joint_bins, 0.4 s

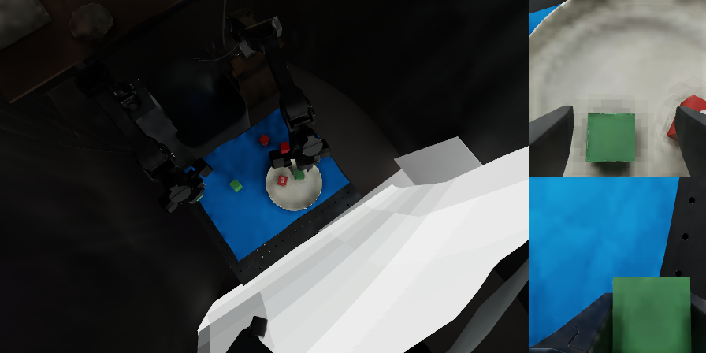R joints 2 110 87 -43 -3 -9, 456 -228 89, 40 7 -91, 20 -98 1, 25. L joints -13 140 131 -46 6 7, 590 95 96, 53 -23 -82, -38 -92 1, 45. Camera 681 -114 1046, -15 10 -98, 58 82 0

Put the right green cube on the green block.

154 153 168 113 134 144 44 128 128 127 129 128 128 133
